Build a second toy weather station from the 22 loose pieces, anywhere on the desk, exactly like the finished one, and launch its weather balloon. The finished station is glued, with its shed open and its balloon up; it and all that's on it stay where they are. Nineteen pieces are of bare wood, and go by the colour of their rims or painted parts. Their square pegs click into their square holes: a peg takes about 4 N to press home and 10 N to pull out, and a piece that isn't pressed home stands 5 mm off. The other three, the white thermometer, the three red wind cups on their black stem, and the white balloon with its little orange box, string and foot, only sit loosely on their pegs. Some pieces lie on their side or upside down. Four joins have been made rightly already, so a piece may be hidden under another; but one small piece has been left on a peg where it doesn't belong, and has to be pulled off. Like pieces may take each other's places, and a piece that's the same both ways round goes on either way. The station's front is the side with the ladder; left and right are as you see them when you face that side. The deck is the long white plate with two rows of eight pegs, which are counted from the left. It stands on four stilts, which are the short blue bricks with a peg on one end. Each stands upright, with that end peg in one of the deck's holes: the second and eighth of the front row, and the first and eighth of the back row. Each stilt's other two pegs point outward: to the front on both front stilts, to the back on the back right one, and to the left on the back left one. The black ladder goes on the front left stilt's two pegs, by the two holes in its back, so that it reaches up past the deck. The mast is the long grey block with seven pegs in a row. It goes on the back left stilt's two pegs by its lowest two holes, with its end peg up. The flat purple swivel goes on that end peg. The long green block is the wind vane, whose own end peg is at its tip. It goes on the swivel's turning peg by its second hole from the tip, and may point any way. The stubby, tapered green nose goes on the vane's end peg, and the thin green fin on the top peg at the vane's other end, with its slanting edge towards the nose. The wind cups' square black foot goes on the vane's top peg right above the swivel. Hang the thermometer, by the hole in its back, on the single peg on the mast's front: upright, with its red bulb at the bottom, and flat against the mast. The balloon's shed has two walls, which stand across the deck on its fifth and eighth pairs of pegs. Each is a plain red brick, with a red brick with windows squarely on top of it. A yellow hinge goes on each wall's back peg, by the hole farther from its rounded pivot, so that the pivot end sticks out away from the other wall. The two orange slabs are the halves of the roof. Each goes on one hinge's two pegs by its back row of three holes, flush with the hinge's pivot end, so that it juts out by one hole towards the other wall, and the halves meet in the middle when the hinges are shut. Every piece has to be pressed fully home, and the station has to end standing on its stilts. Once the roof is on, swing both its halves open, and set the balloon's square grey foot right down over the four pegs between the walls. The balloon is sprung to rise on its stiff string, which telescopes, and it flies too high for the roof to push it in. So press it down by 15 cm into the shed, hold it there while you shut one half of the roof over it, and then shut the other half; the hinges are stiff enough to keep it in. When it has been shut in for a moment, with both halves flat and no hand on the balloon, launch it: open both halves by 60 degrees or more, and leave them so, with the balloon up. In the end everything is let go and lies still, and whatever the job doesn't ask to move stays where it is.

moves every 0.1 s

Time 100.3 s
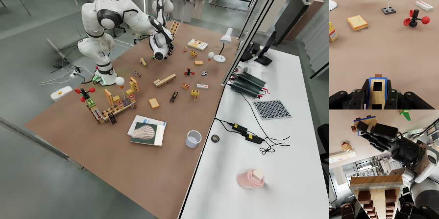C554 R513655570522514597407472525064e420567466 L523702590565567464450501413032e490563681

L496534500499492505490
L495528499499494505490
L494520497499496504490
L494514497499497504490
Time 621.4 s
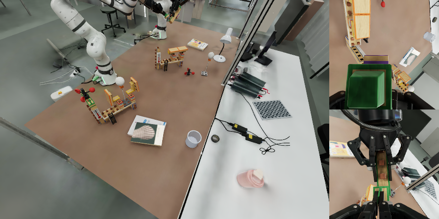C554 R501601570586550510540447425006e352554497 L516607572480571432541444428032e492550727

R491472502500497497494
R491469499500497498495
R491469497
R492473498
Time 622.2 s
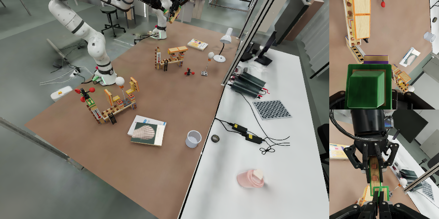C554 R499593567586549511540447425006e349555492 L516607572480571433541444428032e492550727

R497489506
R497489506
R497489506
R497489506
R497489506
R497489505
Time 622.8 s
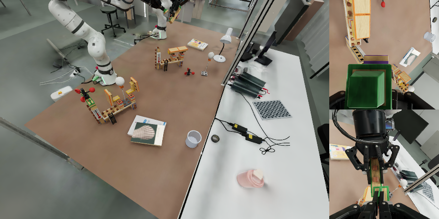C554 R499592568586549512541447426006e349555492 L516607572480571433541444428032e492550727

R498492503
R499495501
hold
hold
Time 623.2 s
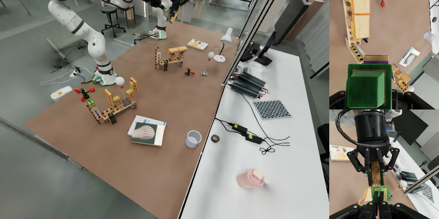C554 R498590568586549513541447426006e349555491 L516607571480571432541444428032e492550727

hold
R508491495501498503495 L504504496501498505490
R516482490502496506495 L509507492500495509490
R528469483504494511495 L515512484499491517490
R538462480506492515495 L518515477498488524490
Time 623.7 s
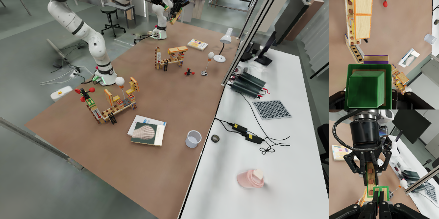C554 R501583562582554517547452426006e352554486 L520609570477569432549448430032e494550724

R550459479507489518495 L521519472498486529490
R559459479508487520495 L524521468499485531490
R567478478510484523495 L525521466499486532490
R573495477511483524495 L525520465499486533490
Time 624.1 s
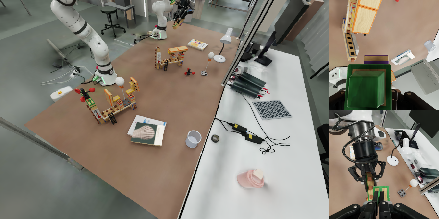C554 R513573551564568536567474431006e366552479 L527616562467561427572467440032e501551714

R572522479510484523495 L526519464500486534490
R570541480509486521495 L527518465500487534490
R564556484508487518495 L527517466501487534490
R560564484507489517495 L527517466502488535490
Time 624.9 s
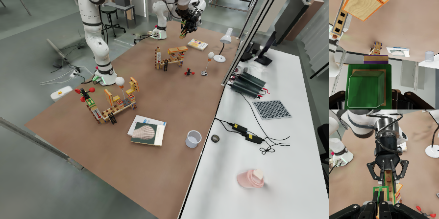C554 R539601539519571568587520455006e406556497 L543629547452540422588517455032e516559693

R529552489500497507495 L507501485501494515490
R518545494499499505495 L503497490501495510490
R510530498498501503495 L500494494500496507490
R506517498498502502495 L498493496500497506490
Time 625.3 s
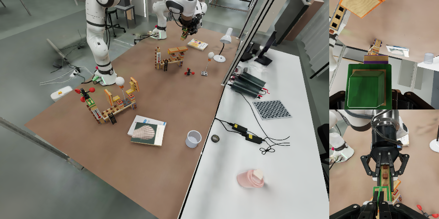C554 R543612538514571569588523458006e415560500 L544630545451538421587522457032e519561690

R505510496499502502495 L498493497500497506490
R506509494499503501495 L498495498500497506490
R506509494499503501495 L498496498500497505490
R506509494499503501495 L498496498500497505490
R506509494499503501495 L498496498500497505490
R506509494499503501495 L498496498500497505490
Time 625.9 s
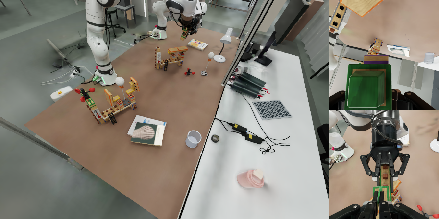C554 R543612538514571569588523458006e415560500 L544630544451537421587523457032e519561690

R505509495499502501495 L498496498500497505490
R504509496 L498496498500497505490
R503508498 L498497499500497504490
R502506499 L498499500500498503490
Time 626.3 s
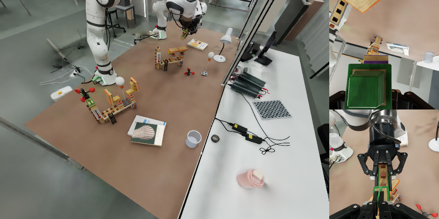C554 R544613537514571569587524458006e416561500 L544629544451535420587526458032e519561690

R502506499 L498500501
R502505499 L498501501
R502505499 L497501501
R502505499 L497502501
R502505499 L497502501
R502505499 L497502501
R502505499 L497502501
R502505499 L497502501
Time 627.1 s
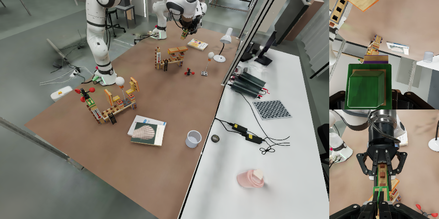C554 R544614537514571569587524457006e416561500 L544628543451535420587526459032e519561690

R501503499 L498502502
L498502502
L499502502
L500501502
L500501502
R500499499498500502495 L500501502
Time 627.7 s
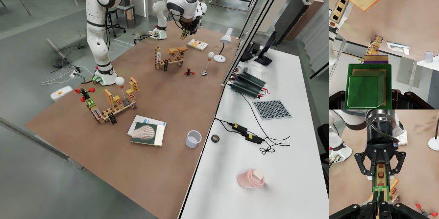C554 R544614537514572568587524457006e416561500 L544628543451534420587527459032e519561690

R500500499497500503495 L500501502
R500500499495499504495 L500501502
R500500499495498505495 L500501502
R500501499494497505495 L500501502
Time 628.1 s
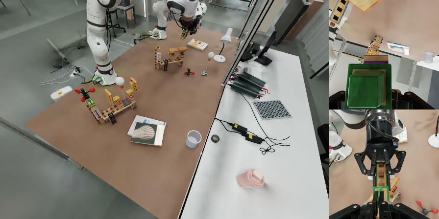C554 R544614537512574566586525456006e417562501 L544629544451535420587527459032e519561690

R501502498494497505495
R501503498494497505495
R501502499494497506495
R501502498494497506495
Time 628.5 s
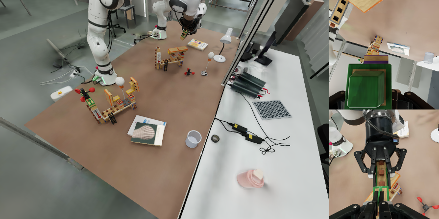C554 R544615537508577564586527457006e420564502 L544629544451535420587527459032e519561690

R501502498494497505495
R501502498493497505495 L500498501
R500502498493497505495 L500498501
R500501499494497505495 L500498501
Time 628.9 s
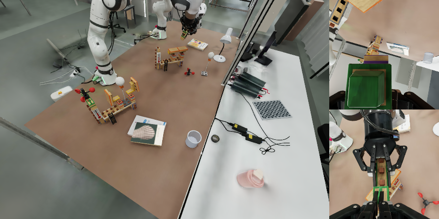C554 R544615537503580560585529457006e424566502 L544629544452535420587527459032e519561690

R501501498494497505495 L500498501
R501501498495498504495 L500498501
R501501498496498503495 L499498501
R500501498497498502495 L499499501
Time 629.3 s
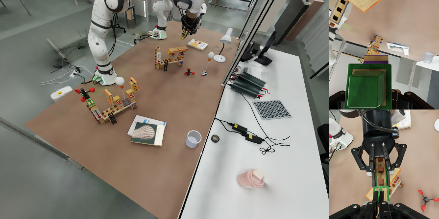C554 R545615537501582558585530457006e427568503 L544629544452535420587527459032e519561690

R498500498498498502495
R498500498498499502495
R497500499
R497500499
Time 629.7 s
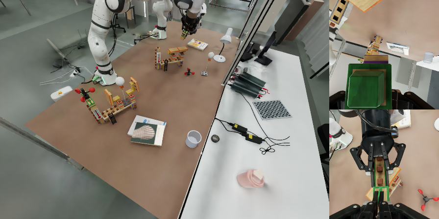C554 R545615537500582558585530457006e427569503 L544629544452535420587527459032e518560690

R497500500
R497500500
R497500499
R497500499
R497500499
R497500499
R497500500497498501495
R497501501497497502495
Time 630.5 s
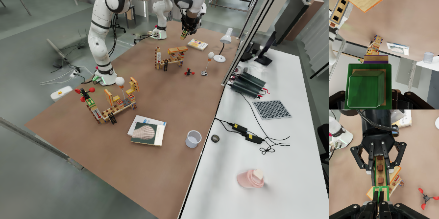C554 R544615537499582557585531457006e428569503 L544629544452535420587527459032e518560690

R498502501496497502495
R499503501496497502495
R500504501496497502495
R500504501496498502495
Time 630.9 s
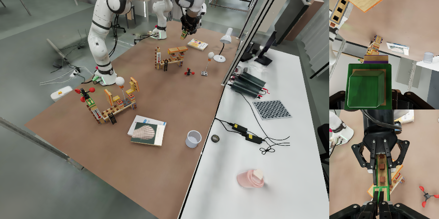C554 R544616537496584554586531458006e429571503 L544629544452535420587527459032e518560690

R500503501497498501495
hold
hold
hold
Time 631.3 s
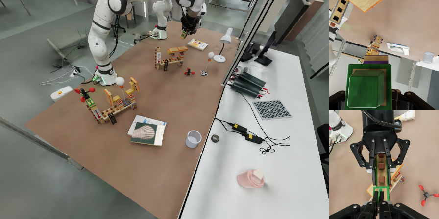C554 R544617537495585552586530459006e430572504 L544629544452535420587527459032e518560690

hold
hold
hold
hold
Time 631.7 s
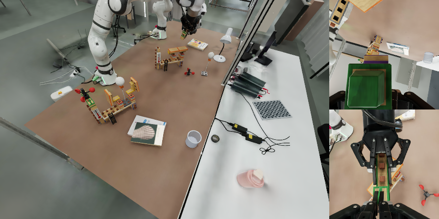C554 R544616537495585552586530459006e430572503 L544629544452535420587527459032e518560690

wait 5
R501499499501501500495
R502498499501502500495
R502498500
R502498501
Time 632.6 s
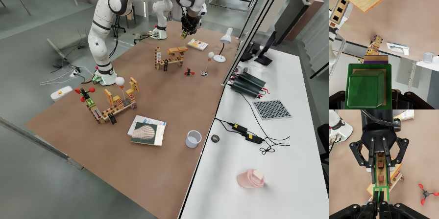C554 R544616537495585552586530458006e431572503 L544629544452535420587527459032e518560690

R502498502
R501499502
R501500502
R501501502
R500502503
R500503503
R500503503
R500503502
R500503502
R500503502
R500503502
R500503502
R499503502
R499503502
R499502502
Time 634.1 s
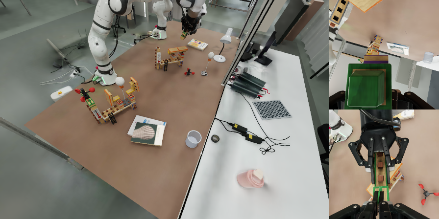C554 R544617537495585552585531458006e431572503 L544629544452535420587527459032e518560690

R499501502
R499501503
R498501503
R497500503
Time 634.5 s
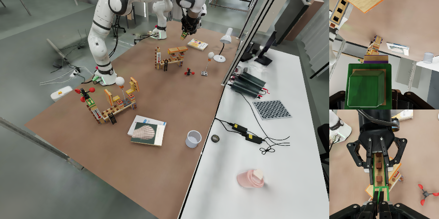C554 R545618537495585552585530458006e431572503 L544629544452535420587527459032e518560690

R497499503
R497499503
R497499502 L501498500
R498499502 L501498500
R498500502
R498500501
R497500501
R497500500
R497500500
R496500500
R495500500
R495500501
R495501502
R495501502
R495502502
R495502502
R495502502
R495502502
R495502502
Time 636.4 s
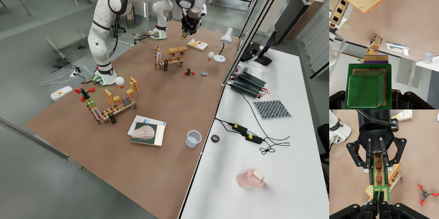C554 R545618537496585552585530457006e430572503 L544629544452535420587527459032e518560690

R495502502
R495502502
R496502502
R497503501
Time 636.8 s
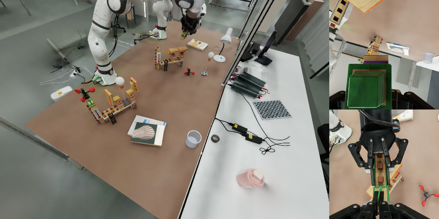C554 R544618538496585553585531457006e429571504 L544629544452535420587527459032e518560690

R499503500
R500502498
R501499498 L501502500
R501499498 L501502500
R501499498 L501502500
R501499498 L501502500
R501499498 L501502500
R501499498 L501502500
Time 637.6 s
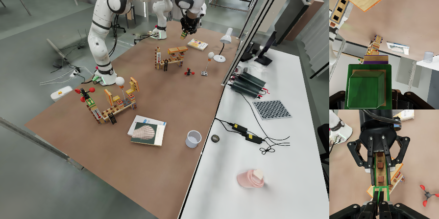C554 R543619538495585553585531458006e429571504 L544628544452535420587526459032e518560690

R501499498 L500502500
R501499498 L500502500
R500501499 L500501501
R499502499 L500499501
R499504499 L500499501
R499506500 L501498501
R499507500498500500495 L501497501
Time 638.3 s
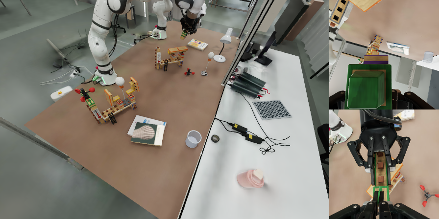C554 R543619538496585553585531458006e429570504 L544628544452535420587526459032e518560690

R498507500 L501496501
R498506500498501502495 L501496501
R499506499499502503495 L500495501
R498506499500503503495 L500495500
R498506499502503502495 L500496500
